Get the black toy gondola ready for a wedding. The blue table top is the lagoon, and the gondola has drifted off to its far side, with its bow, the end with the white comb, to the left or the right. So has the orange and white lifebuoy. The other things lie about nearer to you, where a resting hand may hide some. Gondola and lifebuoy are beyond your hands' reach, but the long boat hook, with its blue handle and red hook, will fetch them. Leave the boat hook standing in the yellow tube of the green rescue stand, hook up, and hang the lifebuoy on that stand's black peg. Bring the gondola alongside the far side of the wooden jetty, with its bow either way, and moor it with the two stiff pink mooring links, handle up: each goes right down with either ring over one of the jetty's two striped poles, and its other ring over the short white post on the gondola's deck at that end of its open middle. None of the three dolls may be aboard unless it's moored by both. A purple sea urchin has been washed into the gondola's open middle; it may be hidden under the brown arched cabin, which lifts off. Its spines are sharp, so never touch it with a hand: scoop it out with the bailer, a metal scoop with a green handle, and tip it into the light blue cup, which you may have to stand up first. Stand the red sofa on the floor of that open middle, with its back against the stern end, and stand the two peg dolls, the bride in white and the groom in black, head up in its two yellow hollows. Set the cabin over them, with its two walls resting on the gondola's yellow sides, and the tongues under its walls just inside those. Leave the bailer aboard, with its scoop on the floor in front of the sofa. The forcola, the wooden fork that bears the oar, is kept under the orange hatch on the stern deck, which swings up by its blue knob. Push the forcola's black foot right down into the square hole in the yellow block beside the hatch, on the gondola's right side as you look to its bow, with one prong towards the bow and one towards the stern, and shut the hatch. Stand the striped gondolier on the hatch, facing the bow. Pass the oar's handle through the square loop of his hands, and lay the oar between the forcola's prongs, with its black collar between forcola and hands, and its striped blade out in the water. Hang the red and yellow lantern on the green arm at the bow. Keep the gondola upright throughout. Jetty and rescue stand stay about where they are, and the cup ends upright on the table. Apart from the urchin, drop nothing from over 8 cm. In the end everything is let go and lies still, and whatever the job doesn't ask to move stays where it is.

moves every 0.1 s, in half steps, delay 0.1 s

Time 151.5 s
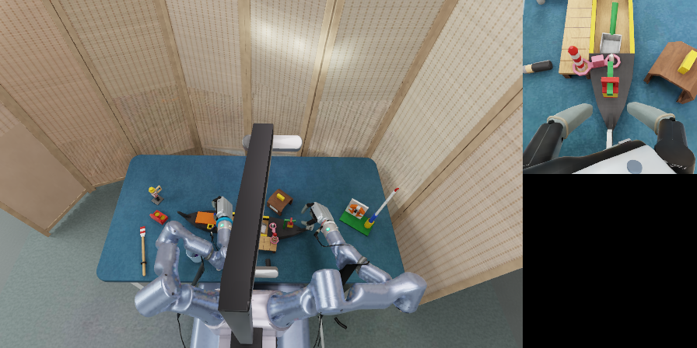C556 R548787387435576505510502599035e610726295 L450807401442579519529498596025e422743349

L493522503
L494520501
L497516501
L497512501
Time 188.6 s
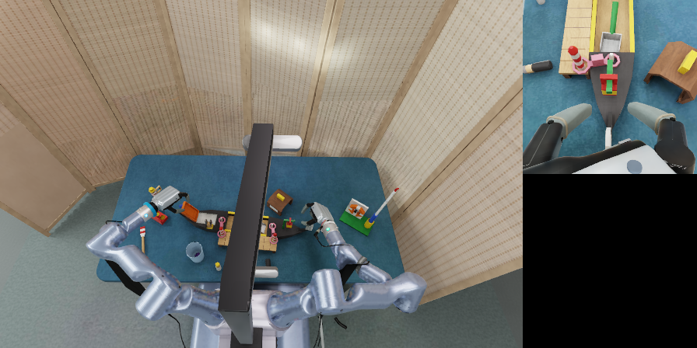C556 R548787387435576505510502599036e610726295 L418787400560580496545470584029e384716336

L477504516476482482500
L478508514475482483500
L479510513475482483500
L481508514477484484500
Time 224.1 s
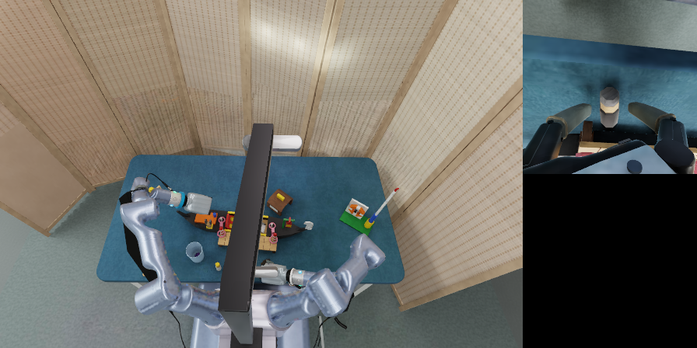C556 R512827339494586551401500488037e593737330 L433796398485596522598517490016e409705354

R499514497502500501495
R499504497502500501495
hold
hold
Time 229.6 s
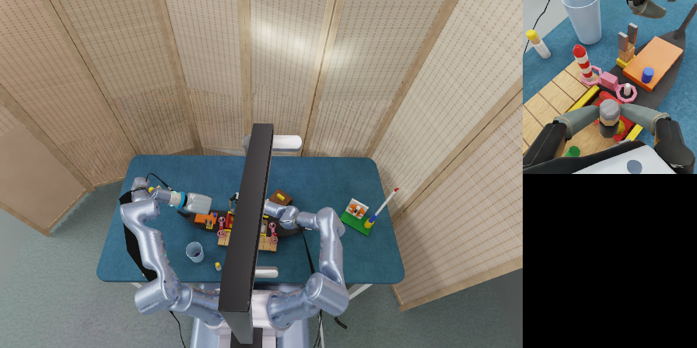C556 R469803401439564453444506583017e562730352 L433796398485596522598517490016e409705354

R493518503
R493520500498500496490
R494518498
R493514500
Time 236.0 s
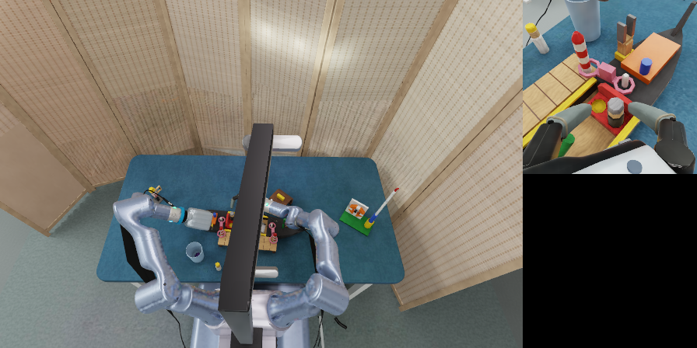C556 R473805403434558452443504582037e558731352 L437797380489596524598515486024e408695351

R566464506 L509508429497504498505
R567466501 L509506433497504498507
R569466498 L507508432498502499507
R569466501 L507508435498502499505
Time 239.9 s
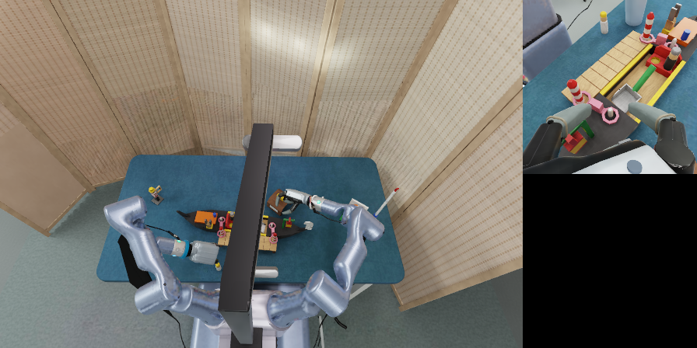C556 R524788397434558453444503583037e586711343 L447803347493597523597512480034e404694349

R498496503 L549542473
R498496503 L529554481
R496496502 L511560495
R497496501 L501552506
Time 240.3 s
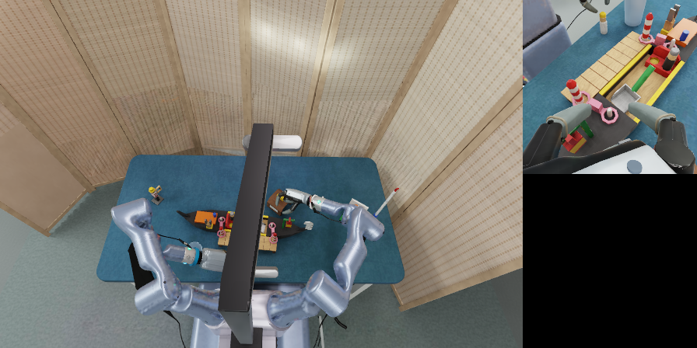C556 R524788398434558453444503583037e586711343 L454811343493597523597512480034e405702351

R497498501 L502538504
L503518502
L503506502
L503500502
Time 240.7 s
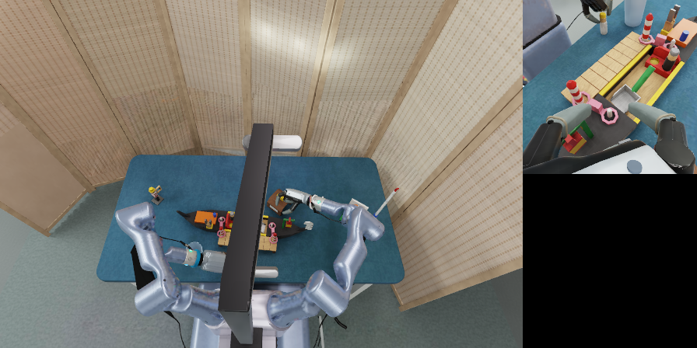C556 R524787397433558453444503583037e586711343 L454818343493597523597512480034e405709352

hold
hold
L503500499500500500463
L503500499500500500463
L503500499500500500486
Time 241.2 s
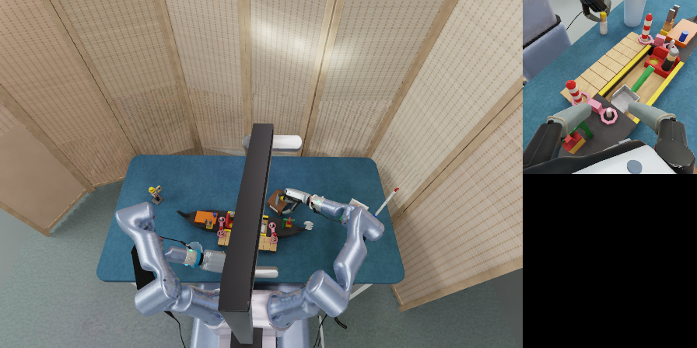C556 R524787398433558453444503583037e586711343 L454818344493597523597512480019e405709352

L503500499500500500486
L503500499500500500486
L501486498
L501470498
L499452502
L499440502
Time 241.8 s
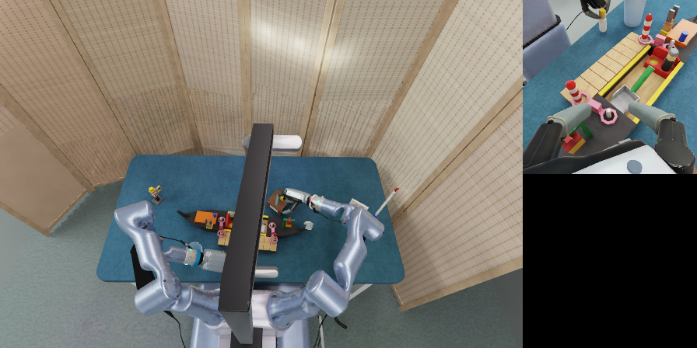C556 R524787398433558453444503583037e586711343 L454814343492597522597512480019e405706352

L501460503
L502486501
hold
hold
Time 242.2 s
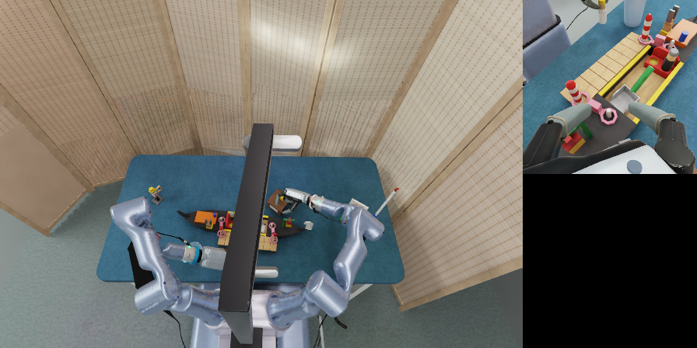C556 R524787398433558453444503583037e586711343 L454808344493597523597512480019e405699351

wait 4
L508488527499498497490
L518476553500494493490
L525468570504494491490
L526470568501494491490
L526470568501494491490
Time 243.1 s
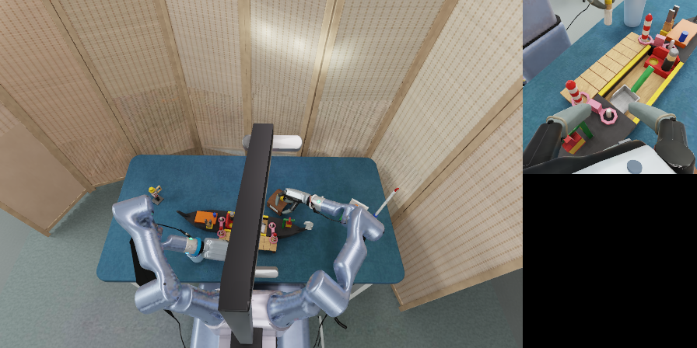C556 R524787398433558453444503583037e586711343 L458804353496598521598508484019e408696351

L525470570501494491490
L518480546502496494490
L515486549503496495490
L517488557500496493490
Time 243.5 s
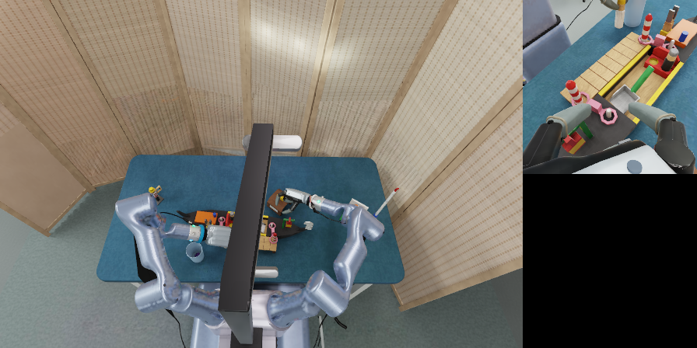C556 R524787398433558453444503583037e586711343 L461799364499598521599503488019e411694352

L523486571501496491490
L519496568502496494490
L517504572501498496490
L515508563501498496490
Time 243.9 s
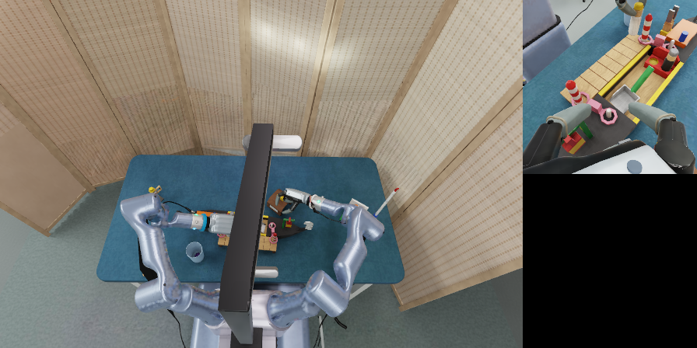C556 R524787398433558453444503583037e586711343 L464798378502598520600499492019e413697354

L513514557
L508520549501500496490
L507520543501500496490
L505516528
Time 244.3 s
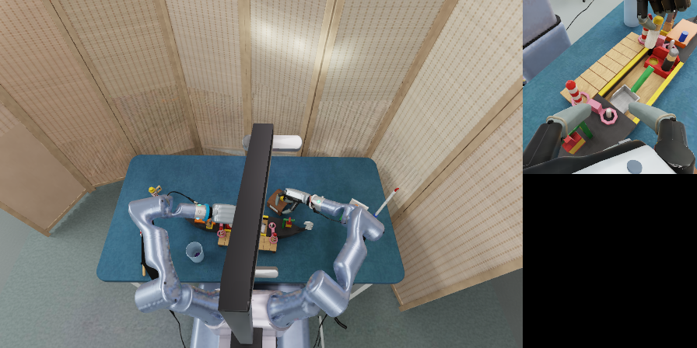C556 R524787398433558453444503583037e586711343 L466801389504598521600497493019e415705356

L502518516501500496490
L500522507499500494490
L498522503
L499516504501500496490
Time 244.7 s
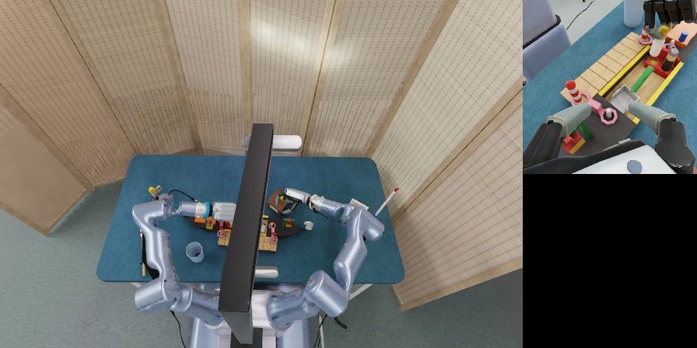C556 R524787398433558453444503583037e586711343 L466805393507598520600494494019e415712356

L501514503
L499514502498500496490
L501512503
L498514503
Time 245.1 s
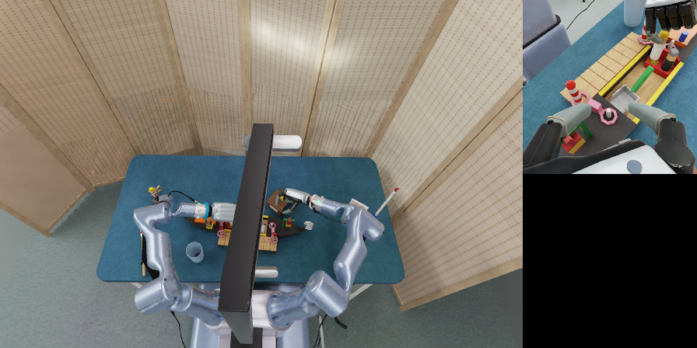C556 R524787398433558453444503583037e586711343 L466807394509598520600492494019e415717356

L500512500499500497490
L500506500
hold
hold
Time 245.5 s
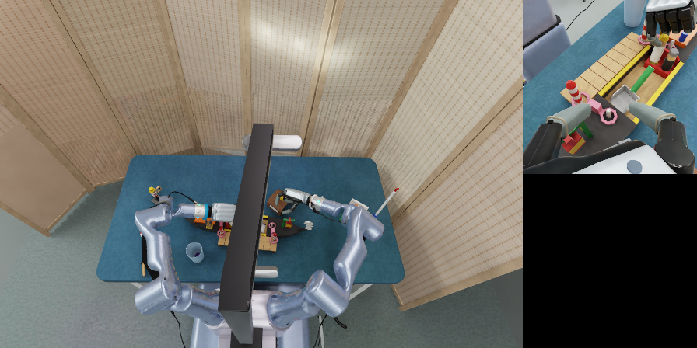C556 R524787398433558453444503583037e586711343 L465809394510598520599491494019e414721355

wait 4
L501506498
L501514498
L500518500
L500518500499500502490
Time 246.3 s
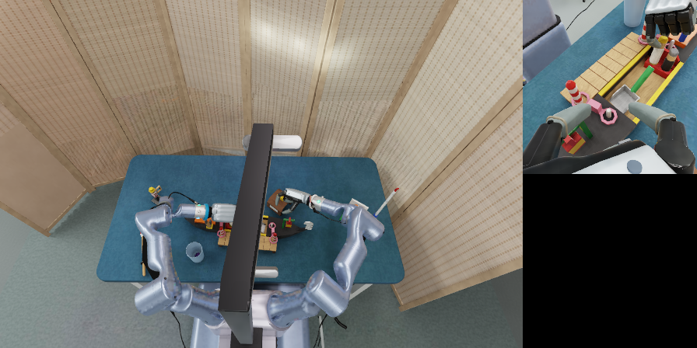C556 R524787398433558453444503583037e586711343 L466811394510598520599491494019e414722355

L499510502
L495506504
L493506500
L492506494
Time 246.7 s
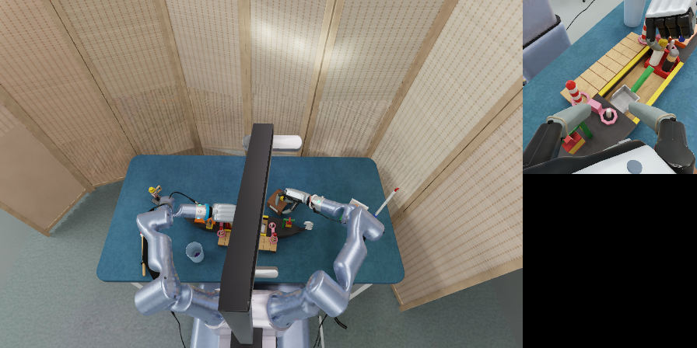C556 R524787398433558453444503583037e586711343 L466812395511598519599490494019e415724354

L491506492
L491506492
L492506497
L492506502
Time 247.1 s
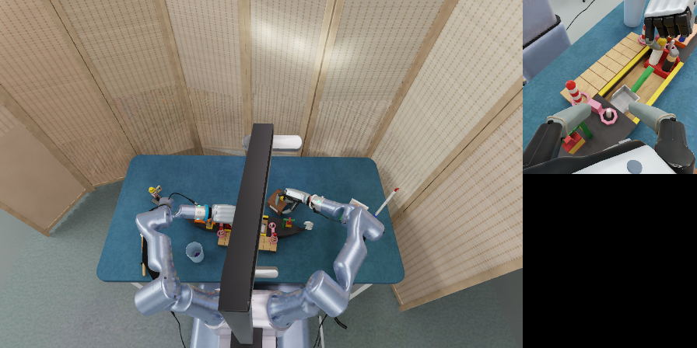C556 R524787398433558453444503583037e586711343 L465812394510598520599491494019e414724354

L491506503
L493502503
L497502501500502507490
L499504497501502513490
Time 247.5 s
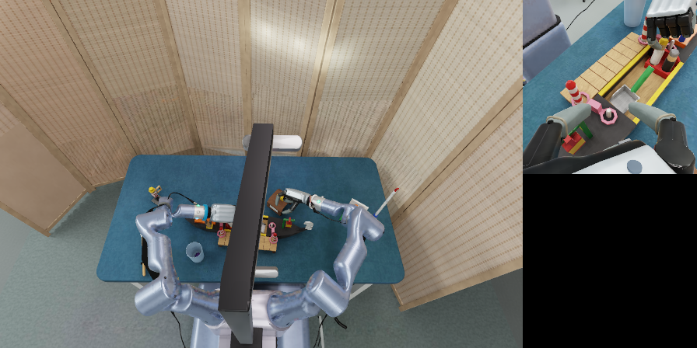C556 R524787398433558453444503583037e586711343 L464813394509598519599492494019e414724354

L504504498502500518490
L506506499501500520490
L508504503501500520490
L503504502501500513490
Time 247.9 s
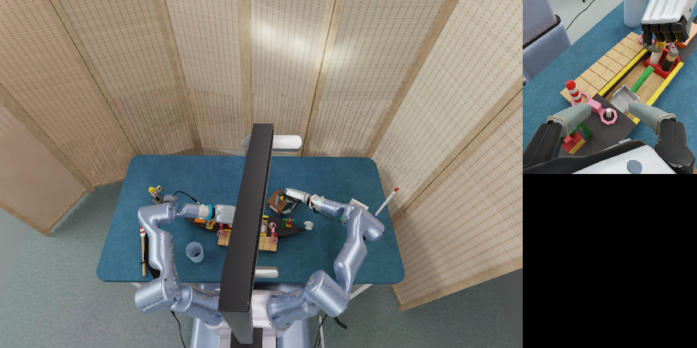C556 R524787398433558453444503583037e586711343 L465813394498598520600503493019e418717356

L499504502
L496504499
L496504499
L496504499
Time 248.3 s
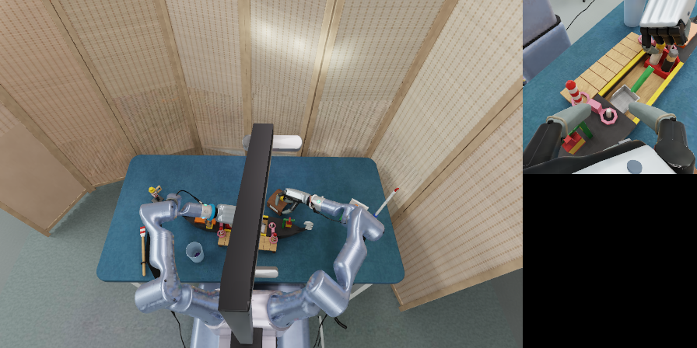C556 R524787398433558453444503583038e586711343 L466813394495598520600506493019e420714357

L496504499
L496504499
L496504499
L496504499
L496504499
L496504499
L496504499
L497504501
L497504501499500502525
L496502499500500500525
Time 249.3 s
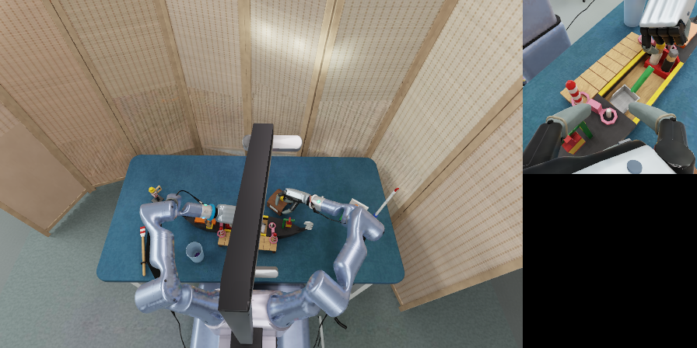C556 R524787398433558453444503583038e586711343 L466813394495598520600507493019e420714357

L496502499502500501517
L506496499501500498505
L506496502
L506494502
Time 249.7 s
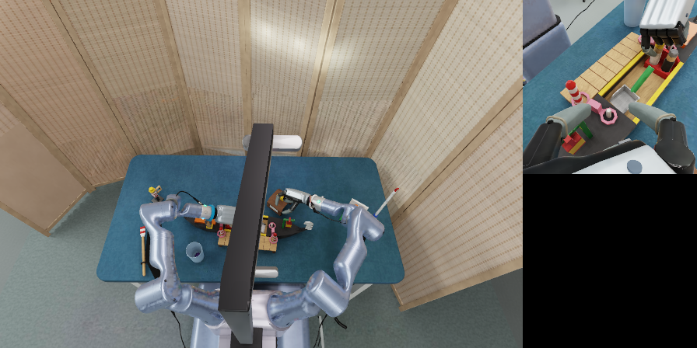C556 R524787398433558453444503583038e586710344 L465815394493598520599508494033e420714357

L506494502
R502504516512496489506 L506476499
R503510531523492477506 L506456499
R504508541525492473507 L501434503501498496500
R505510542523492472506 L495424504502494497500
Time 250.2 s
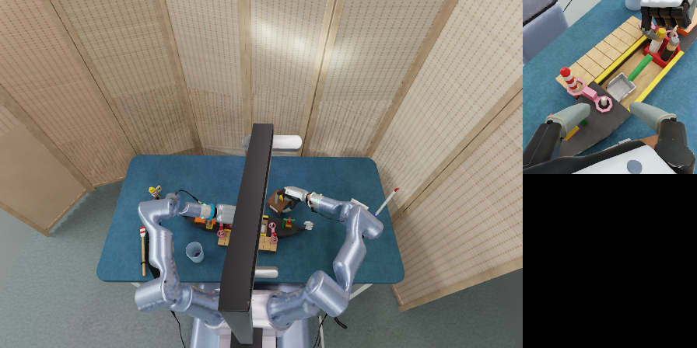C556 R524789401442569457441500581040e584709344 L465810393493598520599508494033e419709357

R504510537522494474507 L469444513502484497500
R505508532521494476506 L449466526502476497500
R503504524517496482505 L444484525501476498500
R502504526516494484506 L447484525502476497500
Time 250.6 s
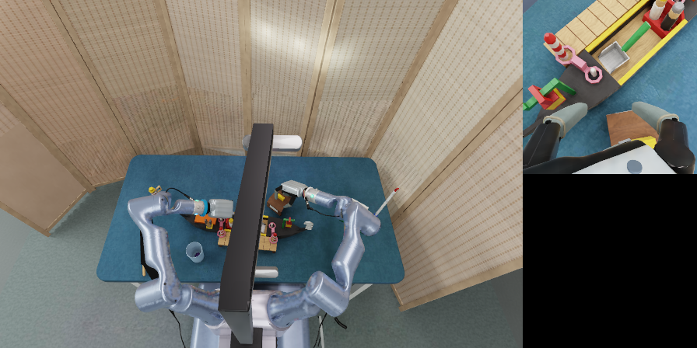C556 R525791408457584467436499577045e582707346 L457802396491598520600508506033e415701355

R502506526517494482506 L443484527501474496500
R502508526517494482505 L443486527501474496500
R502508523514496483506 L442486529502474497500
R501508527518494481506 L439486529503472495500
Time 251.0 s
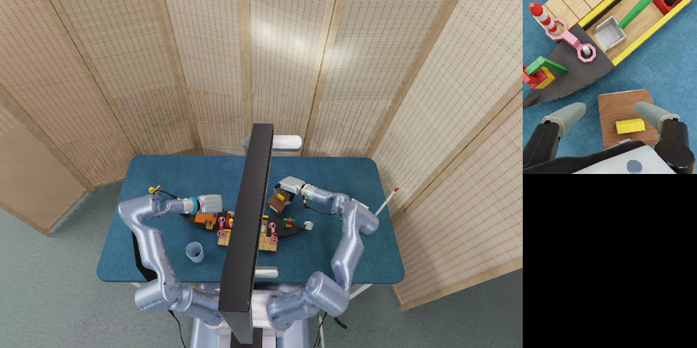C556 R526793413470592476433498574049e581706347 L445800400488598518597507523033e409699353

R499508523517494482505 L445486528503474495500
R499508523514496483506 L445486528502474497500
R500510524515496481506 L444484530502474497500
R499508523516494484505 L444486530502474497500
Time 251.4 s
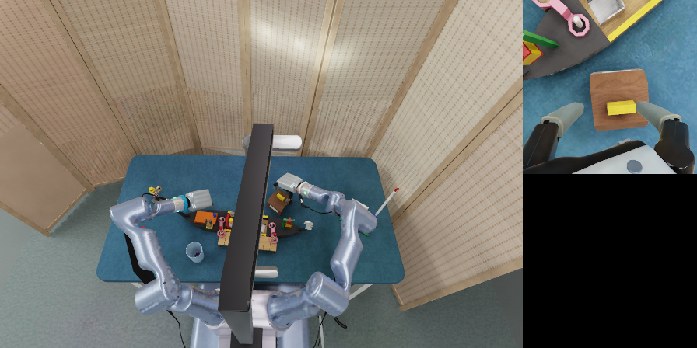C556 R526795419484598487429498571053e579706347 L432799405486598516591507541033e404699350

R500508522516494484506 L444486530505474496500
R502510526518494481506 L440484532505472496500
R500510522514496483505 L444484530502474497500
R499508509504500493500 L444484530502476497500
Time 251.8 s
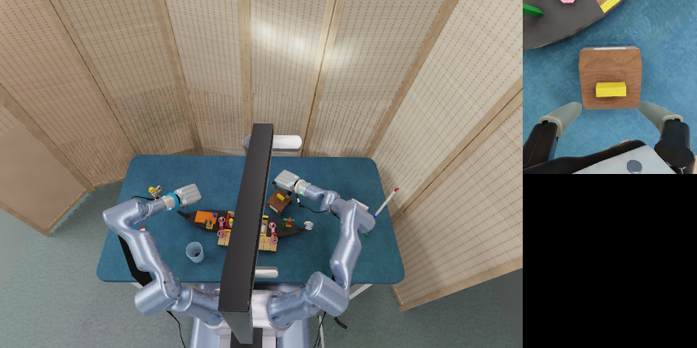C556 R527796424498600499426499567057e579707348 L420798410483598514582506557033e401698348

L442484533505474496500
L443486531504474498500
L444484530504474498505
L441482535505474496505
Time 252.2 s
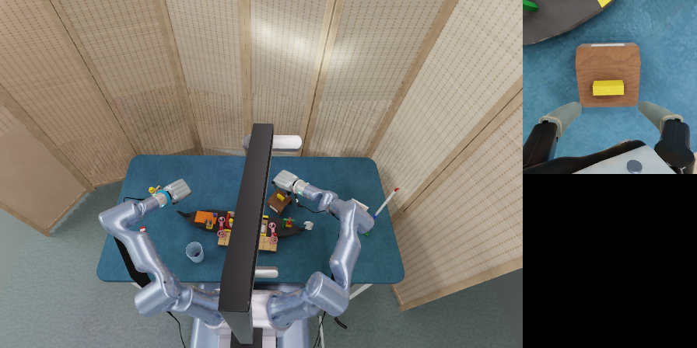C556 R526797425500600500426500567057e578708348 L407797415481598511570505571034e398698347

L443484531505476496500
L443484531504476498500
L443486531504474498500
L444484533506474499500
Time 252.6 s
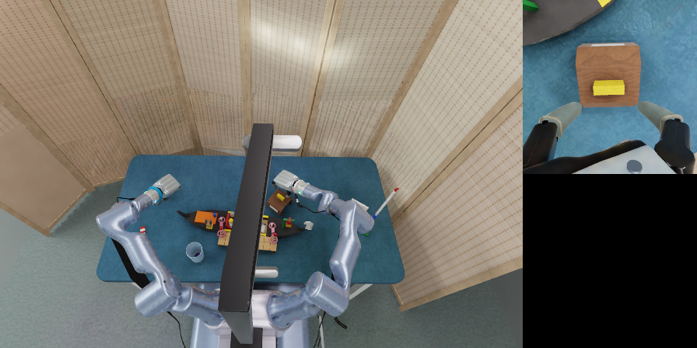C556 R527797425500600500426500567057e578708348 L395795420480598509556504583035e396699346

L446484531505474496500
L444484533505474496500e488508492
L446486531504478498500
L471490519502486497500
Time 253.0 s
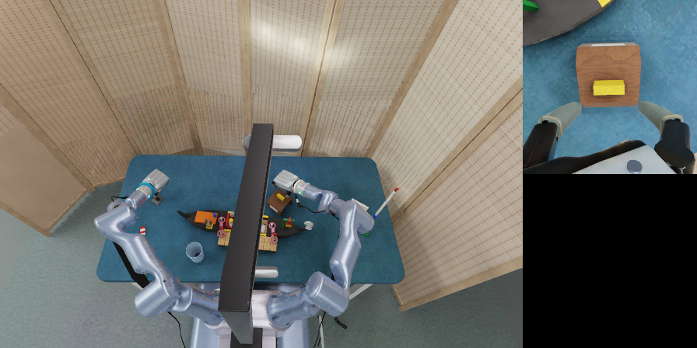C556 R527797425500600500426500567057e578708348 L382794425479598506540502592035e395700345

L478490519504490498500
L479492517504490498500
L476490518504488498500
L483490515504490498500
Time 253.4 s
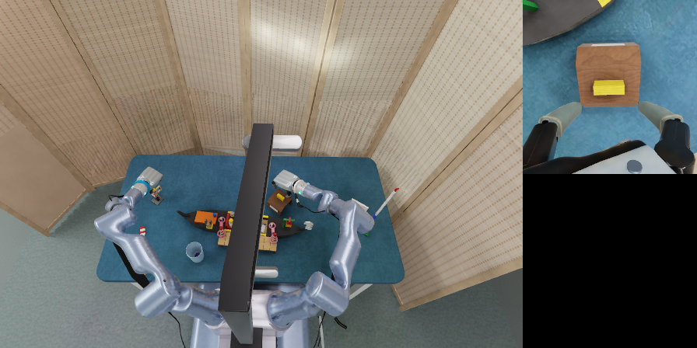C556 R527797425500600500426500567057e578708348 L376793427479598505532502595035e394701345

L487490515504494498500
L491492513504496498500
L492492512503496499500
L492494512501494498500
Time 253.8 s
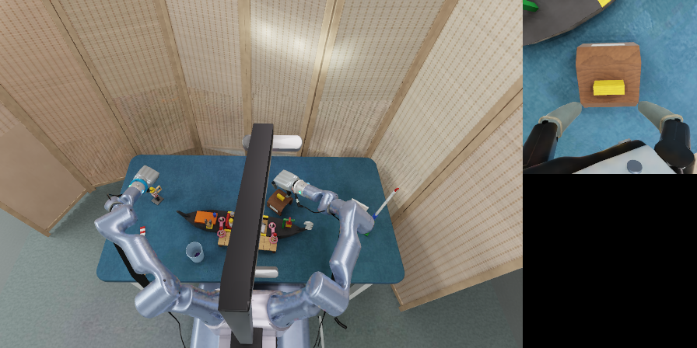C556 R527797425500600500426500567057e578708348 L372793429479598504527502596035e394702345

L493490514504496498500
L496490514504498498500
L499492509
L503494507
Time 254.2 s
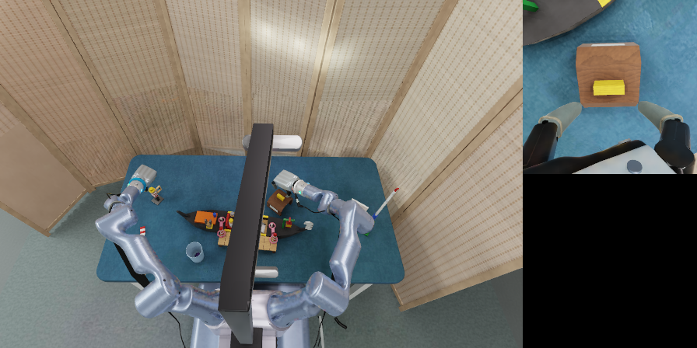C556 R527797425500600500426500567057e578708348 L370792430479598504523501597035e394703345

L506496506
L506494506
L504494505
L504494505
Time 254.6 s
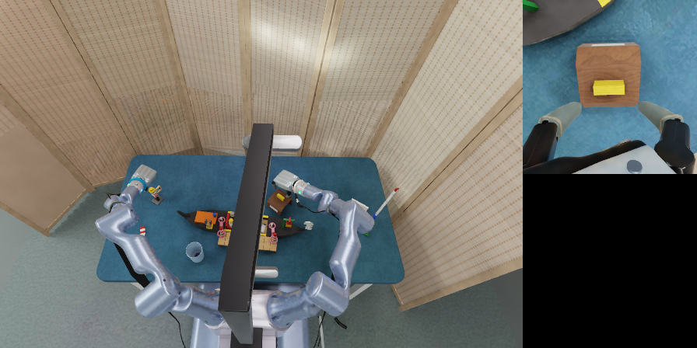C556 R527797425500600500426500567057e578708348 L370792430479598504523501597035e394703345

L506494506
L506492506
L506492506
L506492506
L506492506
L506492506
L506494506
L506494506
R501524498 L506494506
R501548498 L506494506
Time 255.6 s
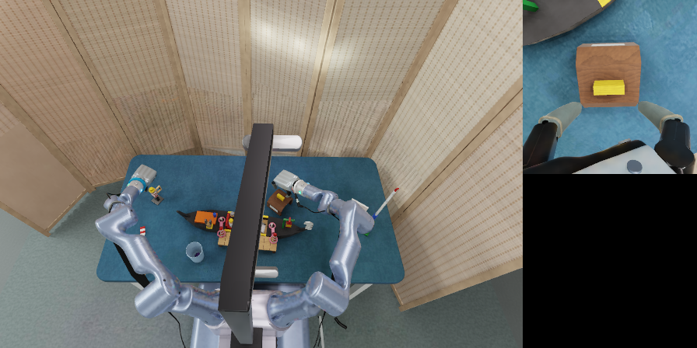C556 R527797425500600500426500567057e578709348 L370792430479598504523501597035e394703345

R501556496 L506494506
R498548496 L504496505
R499538497 L501496503
R498530496
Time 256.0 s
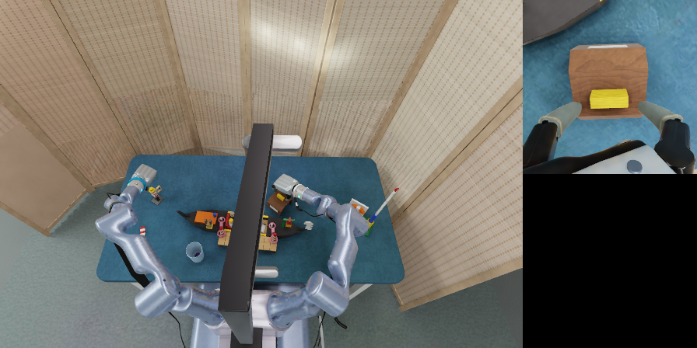C556 R527806425500600500426500568057e577716349 L371792430480598504524500597035e394703345

R499516497
R499506497
hold
hold
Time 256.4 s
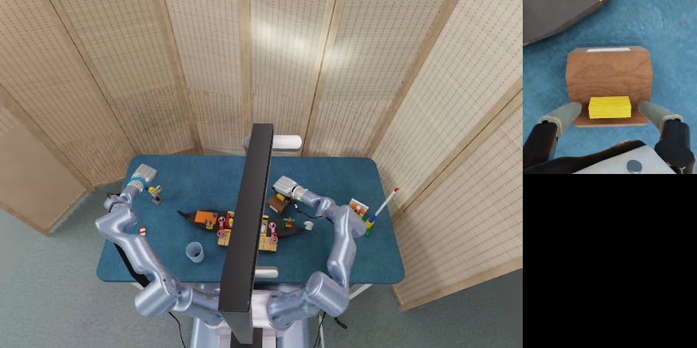C556 R527809424500600500426500567057e576719349 L371791430480598505524500597035e394703345

hold
R500500500501500498460
R500500500500500500460
R500500500499500502461
R502500501500500500466
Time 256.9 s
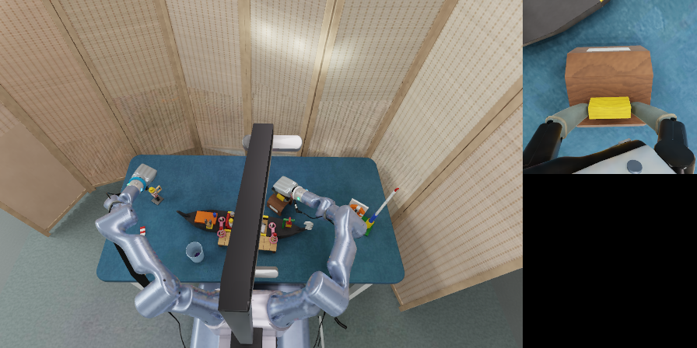C556 R527809424500600500426500567039e576719349 L371791430480598505524500597035e394703345

R497500501501498498466
R497500501501500498466
R497486501
R498470499
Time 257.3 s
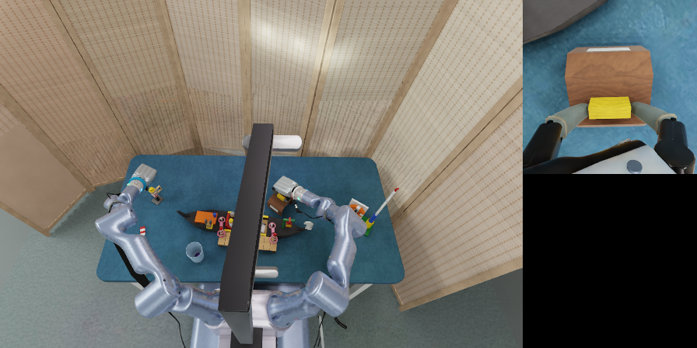C556 R527809424500600500426500567039e577718349 L371791430480598505524500597035e394703345

R502448504
R500432507
R498452506
R500478507
